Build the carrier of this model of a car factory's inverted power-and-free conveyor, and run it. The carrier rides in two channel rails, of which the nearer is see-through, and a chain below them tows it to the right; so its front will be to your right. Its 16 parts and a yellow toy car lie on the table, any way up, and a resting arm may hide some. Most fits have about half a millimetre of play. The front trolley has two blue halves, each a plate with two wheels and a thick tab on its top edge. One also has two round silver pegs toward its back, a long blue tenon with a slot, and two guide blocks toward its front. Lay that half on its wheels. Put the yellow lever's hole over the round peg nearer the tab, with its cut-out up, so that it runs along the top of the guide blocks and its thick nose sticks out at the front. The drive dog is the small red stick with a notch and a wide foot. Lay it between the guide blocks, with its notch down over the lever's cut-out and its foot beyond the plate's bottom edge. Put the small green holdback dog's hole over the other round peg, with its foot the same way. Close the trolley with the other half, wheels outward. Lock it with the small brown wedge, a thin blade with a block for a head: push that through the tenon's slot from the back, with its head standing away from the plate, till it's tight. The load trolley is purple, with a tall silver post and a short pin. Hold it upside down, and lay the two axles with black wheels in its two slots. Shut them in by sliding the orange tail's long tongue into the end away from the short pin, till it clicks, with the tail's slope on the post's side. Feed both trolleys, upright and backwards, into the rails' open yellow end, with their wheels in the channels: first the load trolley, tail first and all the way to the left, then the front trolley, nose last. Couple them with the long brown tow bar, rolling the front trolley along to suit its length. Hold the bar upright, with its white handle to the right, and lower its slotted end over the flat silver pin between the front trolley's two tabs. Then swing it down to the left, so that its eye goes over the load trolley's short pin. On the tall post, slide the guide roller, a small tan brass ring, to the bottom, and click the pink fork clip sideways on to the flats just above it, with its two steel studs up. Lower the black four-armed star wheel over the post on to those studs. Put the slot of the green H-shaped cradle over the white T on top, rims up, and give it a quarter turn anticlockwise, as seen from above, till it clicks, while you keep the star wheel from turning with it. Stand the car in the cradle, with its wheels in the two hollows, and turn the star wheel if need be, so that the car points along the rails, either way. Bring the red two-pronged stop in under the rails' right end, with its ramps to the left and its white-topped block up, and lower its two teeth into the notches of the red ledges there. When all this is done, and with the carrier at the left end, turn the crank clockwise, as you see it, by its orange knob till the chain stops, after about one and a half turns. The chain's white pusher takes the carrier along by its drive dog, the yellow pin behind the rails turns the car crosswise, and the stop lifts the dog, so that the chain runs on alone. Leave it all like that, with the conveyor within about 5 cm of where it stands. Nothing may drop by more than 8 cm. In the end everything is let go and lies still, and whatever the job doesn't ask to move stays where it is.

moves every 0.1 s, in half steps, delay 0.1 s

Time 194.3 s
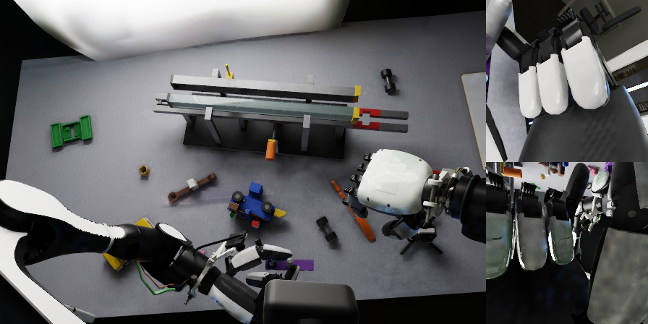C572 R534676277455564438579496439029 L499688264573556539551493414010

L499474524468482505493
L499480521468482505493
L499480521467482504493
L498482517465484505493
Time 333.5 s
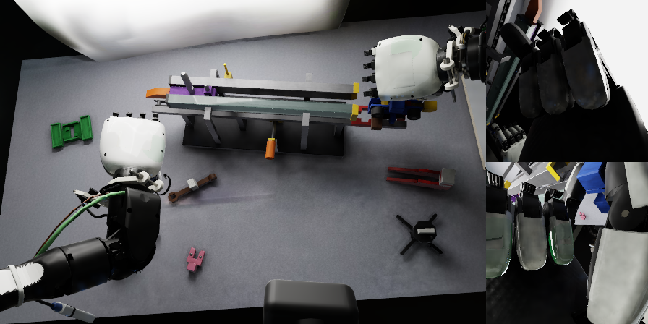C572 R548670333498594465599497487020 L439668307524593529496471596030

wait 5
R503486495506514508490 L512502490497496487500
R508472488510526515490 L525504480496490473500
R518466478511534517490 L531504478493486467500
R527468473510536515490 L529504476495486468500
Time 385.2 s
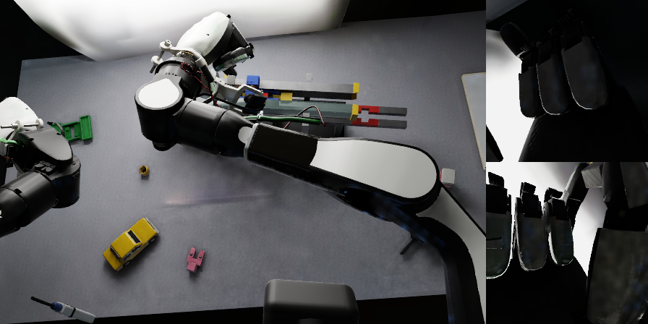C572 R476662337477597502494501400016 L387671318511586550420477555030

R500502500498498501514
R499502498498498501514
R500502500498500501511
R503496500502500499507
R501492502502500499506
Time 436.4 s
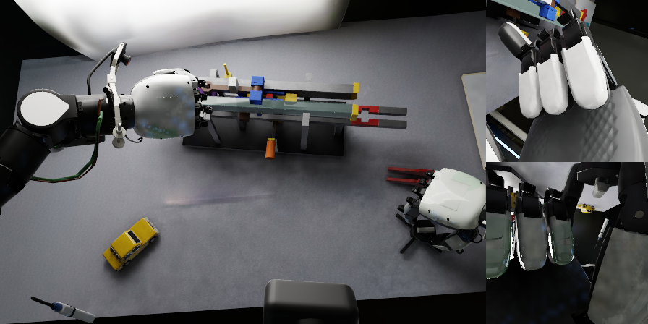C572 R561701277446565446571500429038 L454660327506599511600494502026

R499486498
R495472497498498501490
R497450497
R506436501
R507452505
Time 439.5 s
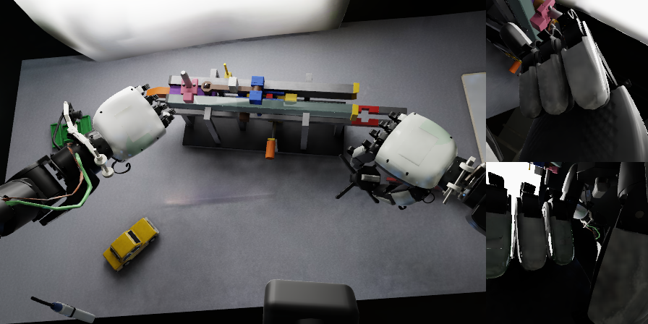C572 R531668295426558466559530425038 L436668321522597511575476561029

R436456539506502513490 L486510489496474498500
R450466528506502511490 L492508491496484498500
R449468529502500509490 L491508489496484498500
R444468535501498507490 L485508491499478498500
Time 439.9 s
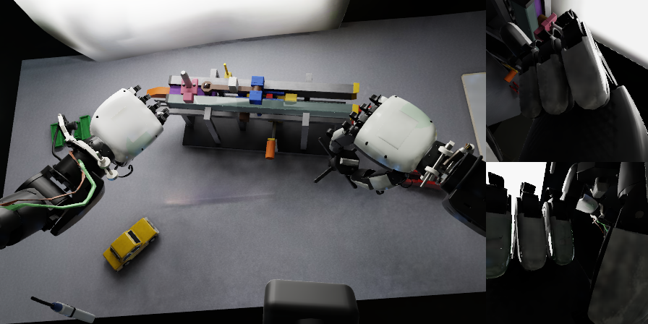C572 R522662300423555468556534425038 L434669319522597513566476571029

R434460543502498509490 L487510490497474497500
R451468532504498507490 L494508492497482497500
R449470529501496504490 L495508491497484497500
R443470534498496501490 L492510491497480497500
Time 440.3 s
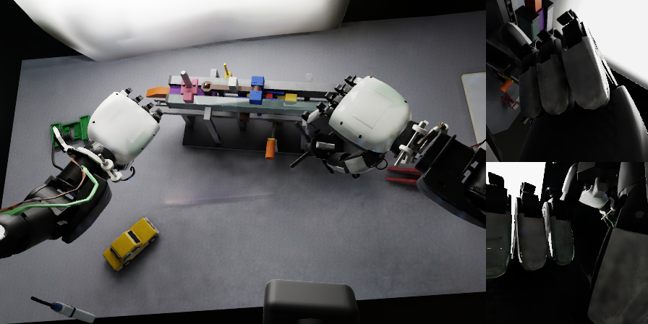C572 R512657306422553467556536425038 L431671318520597516554476580029

R433464541498494501490 L492512491498476494500
R444470530501494502490 L498508494498482494500
R444472530500494500490 L499510493496482495500
R438474535496494495490 L494510492496478495500
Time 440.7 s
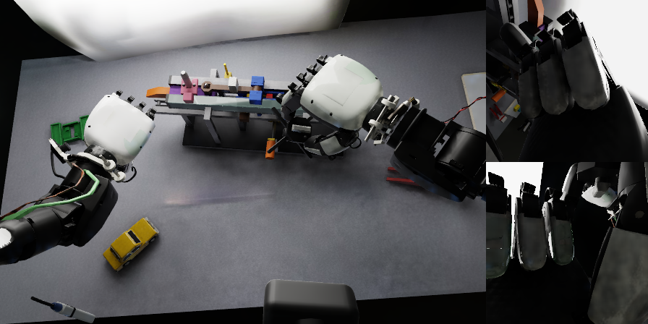C572 R503653312424554464559534426038 L429671318520596518542475587029

R432470543496494493490 L491512489496476493500
R442472530497494497490 L496510493496484495500
R440474528498494494490 L498508494497484497500
R435478535494494489490 L495508494496480495500
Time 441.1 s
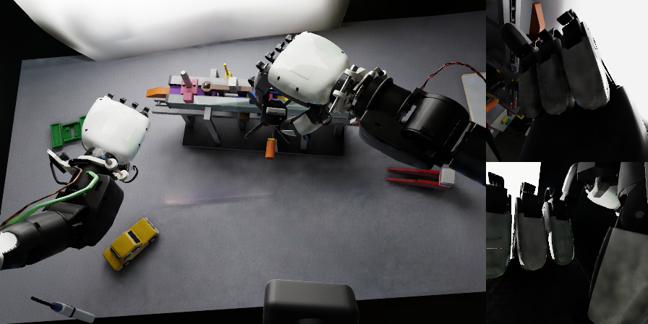C572 R493650319428557459563527427038 L426673316519596519527476593029

R428474541493494485490 L492512491496476493500
R439476526496494493490 L496508493498484494500
R436476526494496489490 L495508494495484494500
R434480533490498482490 L492508494495478494500
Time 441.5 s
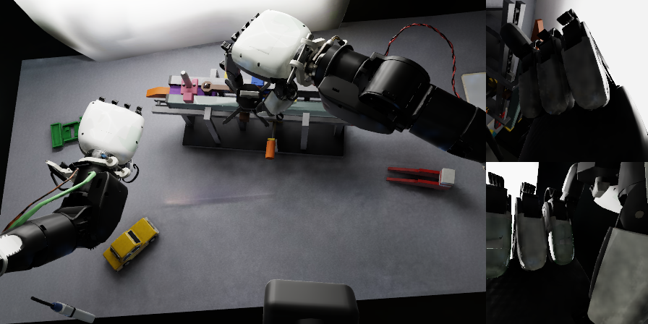C572 R484647324433560455566519427038 L425674315520596520515477596029

R426480542491498479490 L489510493494474492500
R438478525494496489490 L499510496495484494500
R435482522492498491490 L496508495495484494500
R434486530490504488490 L489510496492478494500
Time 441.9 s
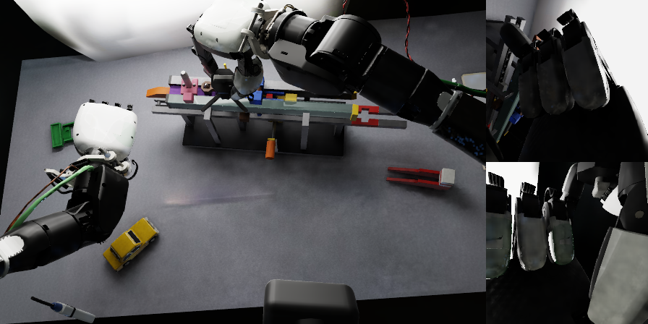C572 R473645331441564451567505426038 L422675314520596519498481598029

R433486539491506486490 L486510496492476494500
R432488527494502492490 L492508496494480492500
R441492520497502497490 L495506497495484494500
R453498515 L496506498496488495500
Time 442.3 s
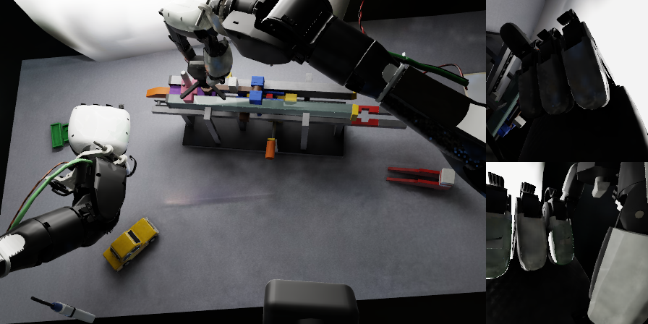C572 R464644336442565450565499424038 L420676313521596517486486598029

R465500513500502500490 L497506500496492495500
R473500511498504501490 L497504500497494497500
R478498511 L497502500499494498500
R482500510 L497504500499494498500
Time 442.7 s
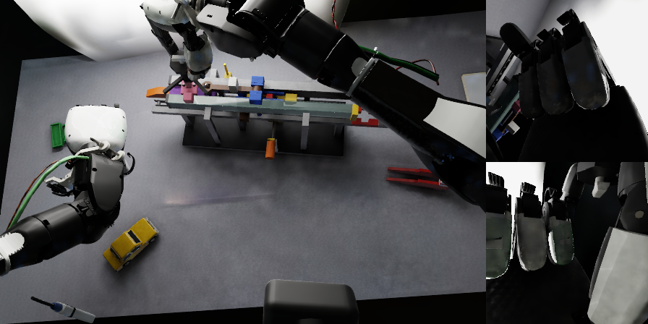C572 R459643339441565451563499423038 L420677313523596517480488597029

R485500510500502500490 L500504500
R482500507 L497504500497496500500
R485498507 L497502500497496500500
R487498506500502500490 L500502500499496498500
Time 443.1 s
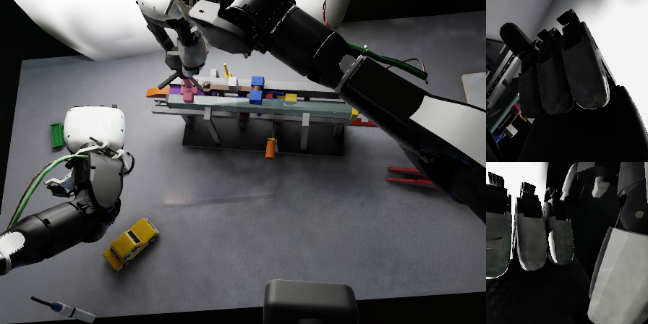C572 R457644340441565452563499422038 L419677312523596516477489597029

R491498502
R496498501
hold
hold
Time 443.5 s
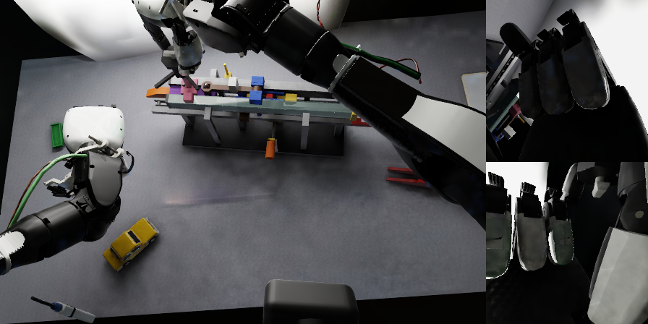C572 R456644341441565452562499421038 L419678312523596516477489597029

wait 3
R500504500496498498490
R501506502495496497490
R500510503
R500512503
R501514502500502503490
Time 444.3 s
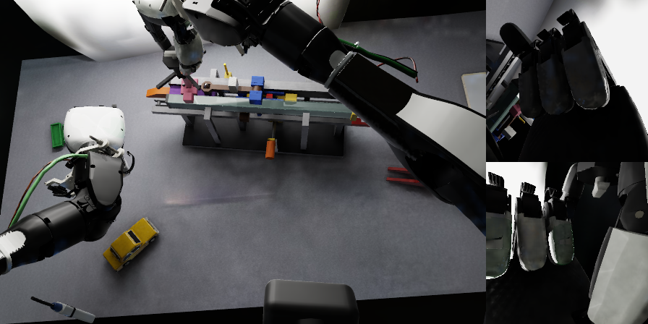C572 R456645341442565450563496423038 L419678312523596516476489597029

R500514500
R500514500
R502518499
R502522499
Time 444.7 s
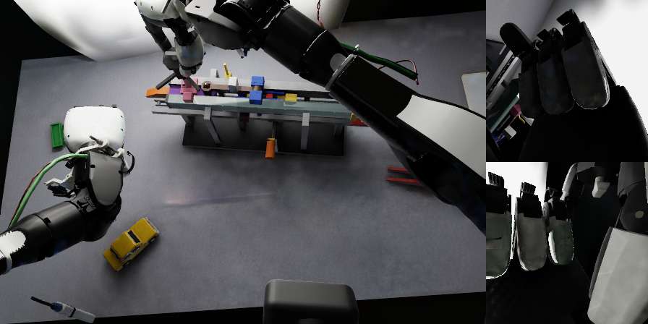C572 R456646342440563451562498422038 L419678312523596516476489597029

R503526497
R502522499
R500516500
R500514500
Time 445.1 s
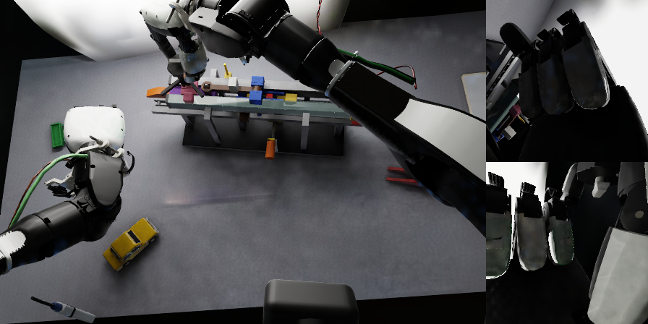C572 R456651341441564450563496422038 L419678312523596516476489597029

R500512500
R500512500
R498514501
R500516500
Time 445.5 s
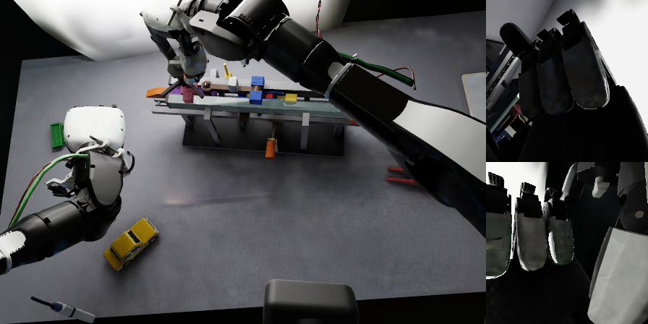C572 R456653341441564450563497422038 L419678312523596516476489597029

R500516500
R500514500502498499490
R500514500
R500508500
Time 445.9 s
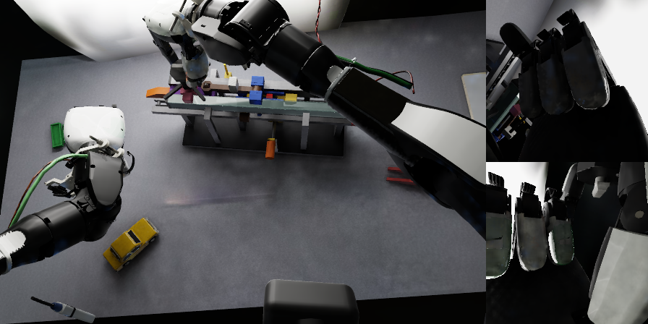C572 R456656341442564450563497423038 L419678312523596516476489597029

R500504500
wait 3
R501502502500500500521
R501502502500500500521
R500502500500500500518
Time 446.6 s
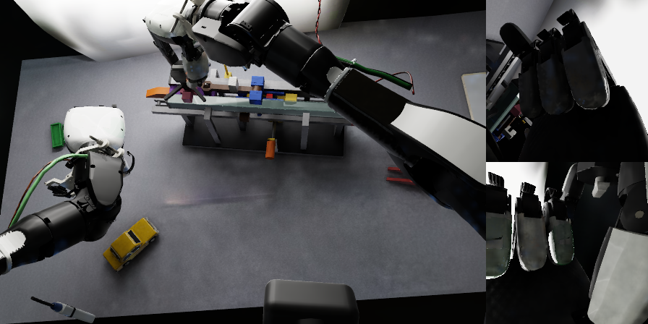C572 R456656341442564450563497423043 L419678312523596516476489597029

R500500500500500500511
R500498500500500500507
R500498500500500500506
R500498500500500500505
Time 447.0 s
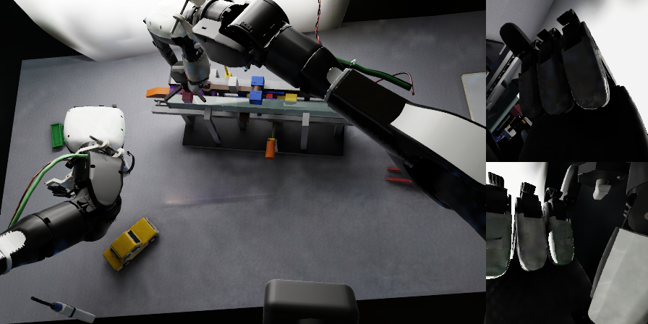C572 R456656341442564450563497423049 L419678312523596516476489597029

R500500500500500500505
R498484501
R498468501
R504442507
R504418512
R503440510
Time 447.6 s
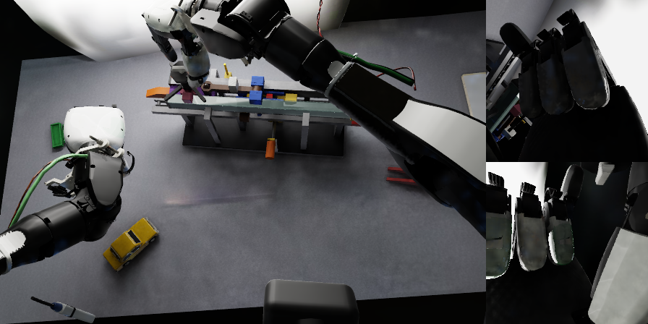C572 R457649342443565449564496423050 L419678312523596516476489597029

R499470506
R500494500
R500504497
hold
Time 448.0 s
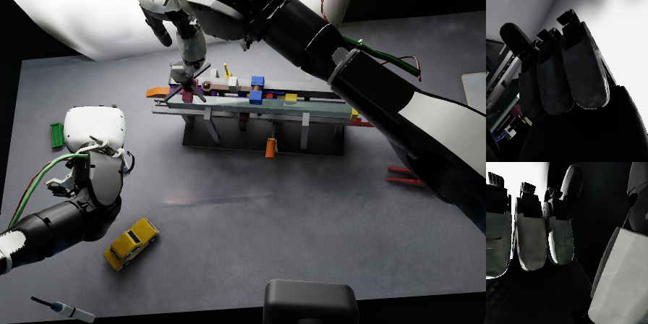C572 R457644343442564450563497423050 L419678312523596516476489597029

hold
R520510489503500503500 L485508510
R537518482507498505500 L468516518502502499500
R561524471508496506500 L449524526501504502500
R577524468509498505500 L440526528500506503500
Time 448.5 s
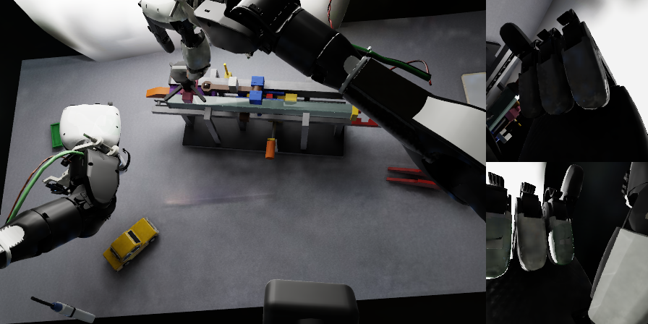C572 R461646339441565451565502424050 L415680315525595518477488597029

R569518474507500505500 L449522523498506504500
R568518473508500506483 L451520522498506504527
R571518470509502508483 L453522525497506500527
R572520462506500508488 L448524525497506503521
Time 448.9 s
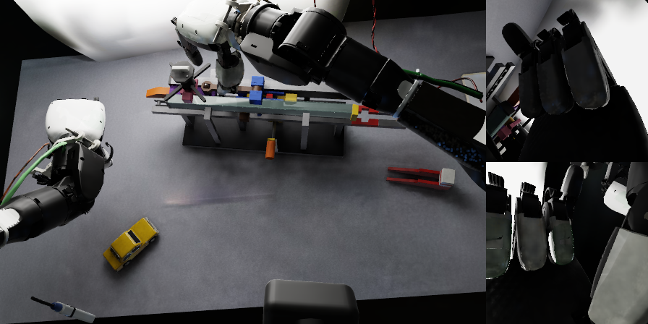C572 R473650332438564455565510425040 L405685321528595516480489597046

R579524464505502506495 L446524526497504503513
R580522466505504509500 L448524525496504501509
R580522466506504508500 L448524525493504501506
R582522464505506506500 L446524526493504501505
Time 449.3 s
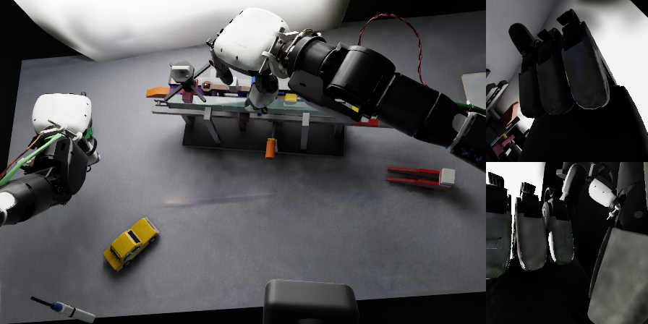C572 R484653327434563458563516424038 L398689325529595514482492598052

R579522461504506505500 L447524527494502499505
R579522461 L448524525494502499505
R579522461501504502500 L448524525494500499500
R578520462 L445526524494500502500
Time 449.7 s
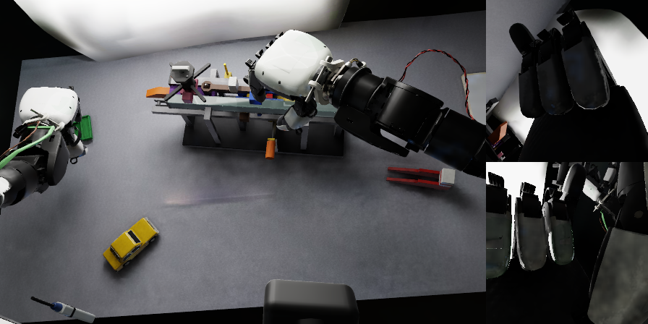C572 R497657319432562461561519423038 L389693330533594511482495598052

R578522462501504502500 L446524526493500501500
R576522464500504500500 L448526525493498501500
R579522464499506498500 L446524526494496502500
R576520464499506496500 L449524526496494501500
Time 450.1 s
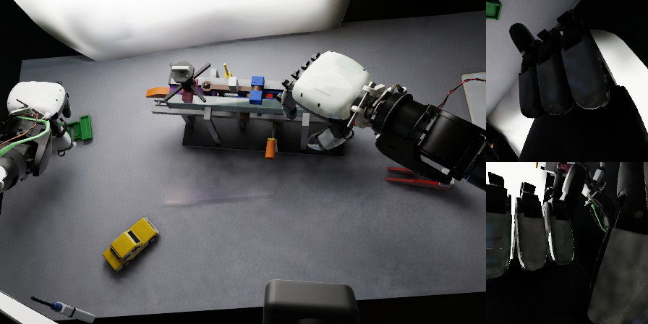C572 R509661312431561462560519422038 L380697335535593508480499598053

R576520464498504494500 L466516515
R575520462496502493500 L483508504
R573518466496500493500 L494502499
R552512478498502494500 L497504497
